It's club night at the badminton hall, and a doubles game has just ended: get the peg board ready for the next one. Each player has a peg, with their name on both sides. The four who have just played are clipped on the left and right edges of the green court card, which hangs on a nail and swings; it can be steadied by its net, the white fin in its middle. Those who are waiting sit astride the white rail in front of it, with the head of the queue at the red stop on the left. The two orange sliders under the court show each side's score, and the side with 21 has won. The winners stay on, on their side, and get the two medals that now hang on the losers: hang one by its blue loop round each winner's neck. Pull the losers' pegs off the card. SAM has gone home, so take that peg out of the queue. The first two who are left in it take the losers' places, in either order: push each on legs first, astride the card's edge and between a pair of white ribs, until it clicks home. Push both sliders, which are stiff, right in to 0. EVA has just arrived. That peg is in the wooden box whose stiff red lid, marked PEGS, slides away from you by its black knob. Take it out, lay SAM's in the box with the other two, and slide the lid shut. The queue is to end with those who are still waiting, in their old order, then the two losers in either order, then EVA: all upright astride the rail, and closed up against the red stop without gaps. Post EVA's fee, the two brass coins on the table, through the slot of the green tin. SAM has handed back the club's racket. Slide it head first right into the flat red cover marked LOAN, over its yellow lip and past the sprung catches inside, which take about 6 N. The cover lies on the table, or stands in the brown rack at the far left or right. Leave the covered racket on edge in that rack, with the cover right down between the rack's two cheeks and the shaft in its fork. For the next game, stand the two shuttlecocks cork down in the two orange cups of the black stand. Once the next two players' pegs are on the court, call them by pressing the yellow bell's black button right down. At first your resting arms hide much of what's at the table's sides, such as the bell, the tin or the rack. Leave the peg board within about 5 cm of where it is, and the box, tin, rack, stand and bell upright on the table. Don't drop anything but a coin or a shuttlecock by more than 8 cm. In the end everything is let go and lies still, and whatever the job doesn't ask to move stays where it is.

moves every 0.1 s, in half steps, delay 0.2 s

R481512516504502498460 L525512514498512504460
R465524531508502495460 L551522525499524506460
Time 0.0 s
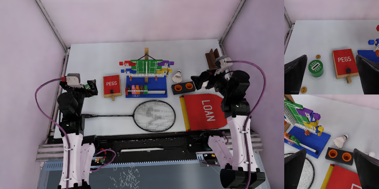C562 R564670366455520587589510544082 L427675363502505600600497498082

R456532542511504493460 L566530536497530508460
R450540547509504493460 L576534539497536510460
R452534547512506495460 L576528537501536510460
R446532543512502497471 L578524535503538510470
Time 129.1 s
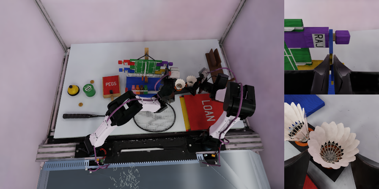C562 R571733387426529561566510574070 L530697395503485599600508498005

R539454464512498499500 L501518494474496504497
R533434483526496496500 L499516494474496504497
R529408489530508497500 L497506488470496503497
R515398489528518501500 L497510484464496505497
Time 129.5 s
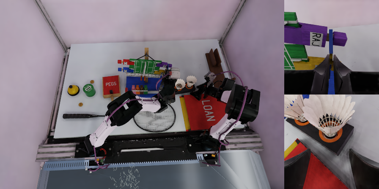C562 R579735380432535564572518567070 L530701395501494600600509499005

R506388477528530501500 L492506483458496506497
R508376477530542497500 L490502483456494506497
R500370478533544493500 L486502481458496506497
R494370474531544491500 L482500482460496506497
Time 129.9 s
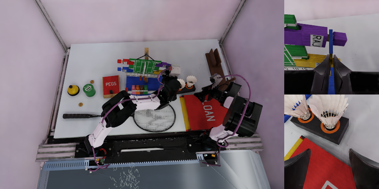C562 R580728374442535573581518556070 L529701394499508600599510500005

R490392481528532493500 L482502482468496505497
R478400478526524496500 L484498481472498505497
R472412477522518498500 L487494485474498504497
R465416473522514498500 L489490485476498502497
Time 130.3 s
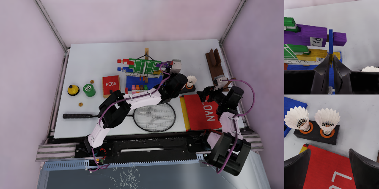C562 R581712370463528588593506537070 L529701392497524597599512500005

R466412475526510498500 L491486487480498502497
R477428486522504498500 L491490489486498501497
R481438494520500498500 L493482495484496499497
R482436500522498496500 L498470498482494498497
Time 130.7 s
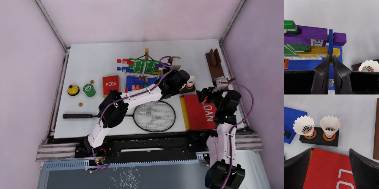C562 R578706365472526592596505528070 L529700390499536593599512497005

R478426504526494496500 L502464502482494496497
R478420506530490495500 L500474502484494496497
R483422510530490495500 L494496503486494501497
R483420512532488495500 L490506505486492503497
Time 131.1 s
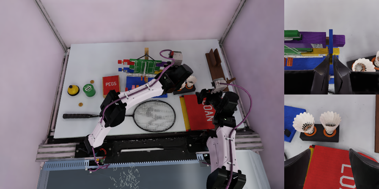C562 R577708363474529592597506525070 L531693390501542591600506496005

R481416512534488495500 L491504509488492503497
R481416512534488495500 L493498511492492501497
R481420512532488495500 L491494511496494500497
R483434512528488495500 L491496511498494502497
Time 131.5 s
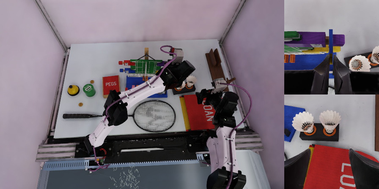C562 R577705363475526593597505525070 L532693390500549587600506497005

R489456509520490496500 L491498511500494502497
R493476507512494497500 L491498513502494502497
R496486504508496497500 L491500513504494502497
R500494504 L491498515504494502497
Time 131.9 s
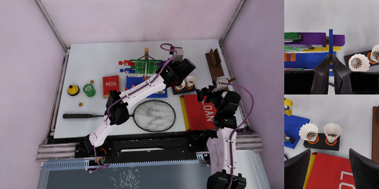C562 R575698364471518594596501529070 L532693389500551586600506496005

L493498515506494499497
R504502500 L493498513504494500497
R504506500 L495496511506494499497
R504508500 L497494508506496499497
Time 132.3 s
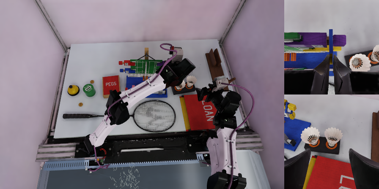C562 R575697365470516594595500530070 L531693390499551586600506497005

R502508500 L499492506506496499497
R504508500 L500492504
R504508500 L500494502
R504508500 L502496502
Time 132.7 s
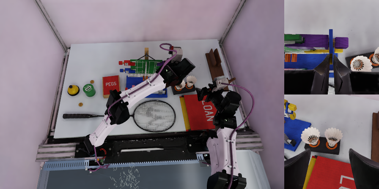C562 R575697365470516594595500531070 L531693391498550587600506499005

R500506500
R500506500
R500506498
R502504498
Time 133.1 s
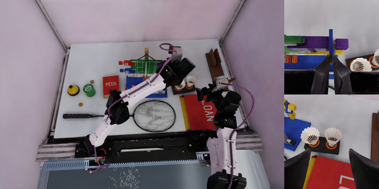C562 R575697365470516594595500531070 L531692391497548587600506500005

R502504498
hold
hold
hold
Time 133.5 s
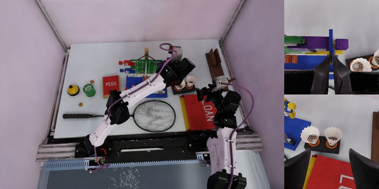C562 R575698365470517594595500531070 L531692391497548587600506500005

hold
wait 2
L500502498
L498504496498502502497
L501504494
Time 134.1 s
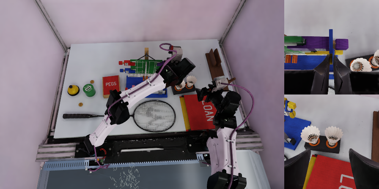C562 R575698365470517594595500531070 L531692391497548587600506500005

L501506490
L503506492498504502497
L503506494
L509506493498508502497
L516506495498510502497
L520506494498512502497
L523508492496514504497
L531510491496520504497
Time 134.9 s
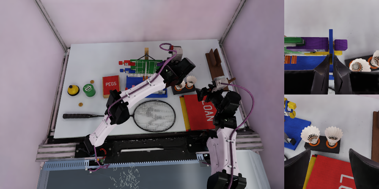C562 R575698365470517594595500531070 L531692392498548588600505499005

L535512491496522502497
L537508493496522502497
L533508493496520502497
L531512491496520502497
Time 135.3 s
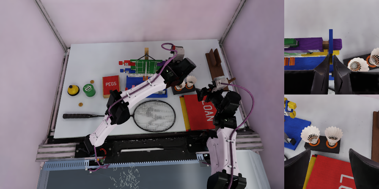C562 R575698365470517594595500531070 L534692392503548588600506494005

L533510493496520502497
L535508493498520500497
L531510491498518502497
L525508492498514502497
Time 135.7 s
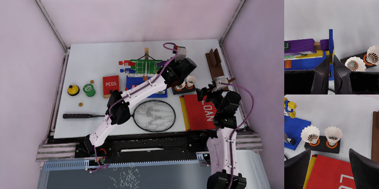C562 R575698365470517594595500531070 L537693392507548587599506489005

L519510492496512502497
L515512493496510502497
L513510493496510502497
L511504493496510500497
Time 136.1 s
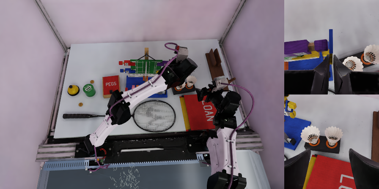C562 R575698365470517594595500531070 L538693392508548587599507487005

L509502493498508500497
L507502493498506500497
L504502496
L500502496
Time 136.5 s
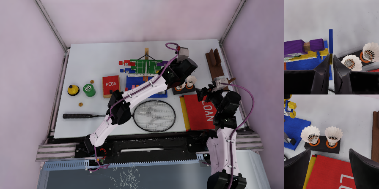C562 R575698365470517594595500531070 L540694391511549587598506483005

hold
L496500498
L496494500
L498490500
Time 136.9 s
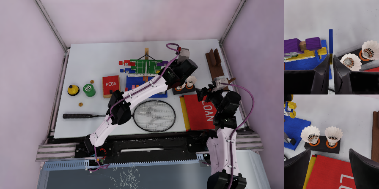C562 R575698365470517594595500531070 L540695391512550586598507482005

L498490500
L498490500
L498490500
L498490476502496498497
L500490454504494496497
L493490426503494494497
L486482411505492491497
L466472415507492487497
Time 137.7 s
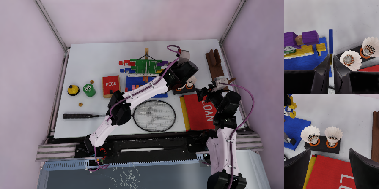C562 R575698365470517594595500531070 L541699383512552585598510480005

L449466428509490485497
L438472439507490487497
L428476456507488487497
L421484467507488489497
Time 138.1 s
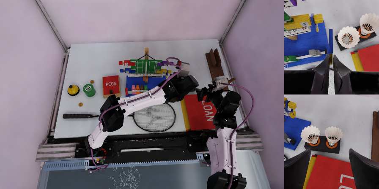C562 R575698365470517594595500531070 L536698369514552584597508479005

L411492474505488491497
L408490486505488493497
L409488498505488493497
L404490507505488493497
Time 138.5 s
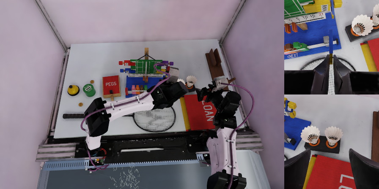C562 R575698365470517594595500531070 L521698363513552584598507481005

L427492513504490496497
L425496517504492498497
L427496519
L411506516500498502497
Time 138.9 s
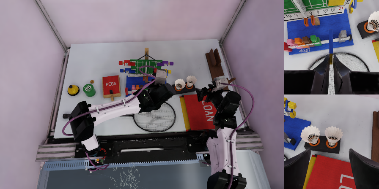C562 R575698365470517594595500531070 L511696363511550586599504485005

L404502521
L408496523498498500497
L414500522
L418506524
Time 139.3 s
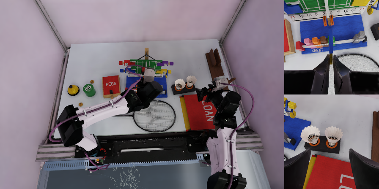C562 R575698365470517594595500531070 L496697365508550586599504488005

L418512526
L420510527498504500497
L423508533
L427508537500504498497
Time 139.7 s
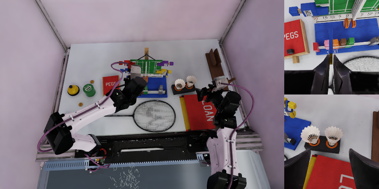C562 R575698365470517594595500531070 L479697369506551586599504491005

L427510539500504498497
L434516548500502498497
L441522556500502498497
L446524563502500496497
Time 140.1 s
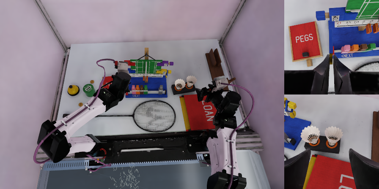C562 R575698365470517594595500531070 L467698374504551586600503494004

L467522551
L481538554496502500497
L493548551492502503497
L493554553490502503497
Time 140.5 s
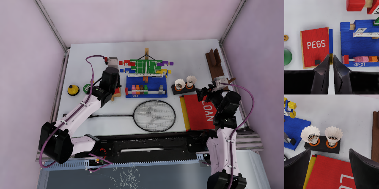C562 R575698365470517594595500531070 L458701383501551586600501498004

L488546549490500503497
L490526545
L509508535
L521494530
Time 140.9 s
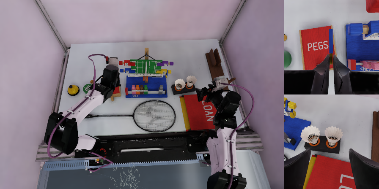C562 R575698365470517594595500531070 L455709386499557582600504498004

L528486525506502495497
L528484525506500495497
L532484525506500495497
L530486523
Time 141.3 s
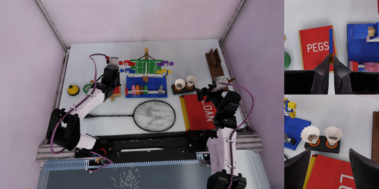C562 R575698365470517594595500531070 L457710388500557582600504497004

L524488522504496496497
L516488521506496495497
L510486521506496495497
L506488520504494498497
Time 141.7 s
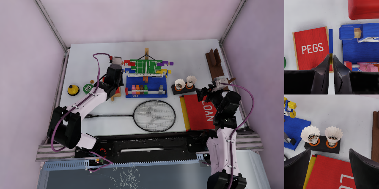C562 R575698365470517594595500531070 L460710388502557582600504495004

L504488520504494498497
L504488520504494498497
L504490518504496498497
L503492516
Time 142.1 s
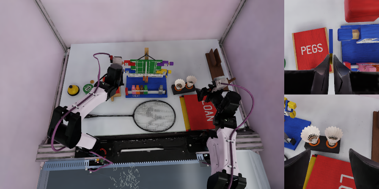C562 R575698365470517594595500531070 L460710389501557582600504496004

L503494510
L503494506
L500496504
hold
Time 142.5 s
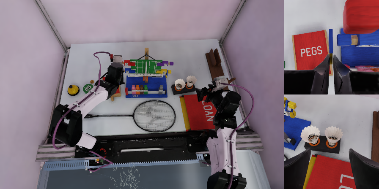C562 R575698365470517594595500531070 L461709391501556583600503497004

hold
hold
hold
hold
